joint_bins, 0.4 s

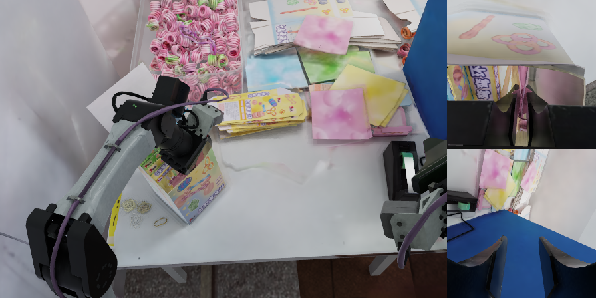R joints 19 61 87 -59 -12 -98, 281 -212 375, 70 47 -54, 45 29 84, 40. L joints -13 110 100 -64 8 22, 387 211 142, 25 -20 -95, -59 -81 1, 9. Camera -2 1 855, 52 16 -84, 9 -99 -13

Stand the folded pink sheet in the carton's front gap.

128 128 128 128 128 128 118 129 128 123 133 128 128 0
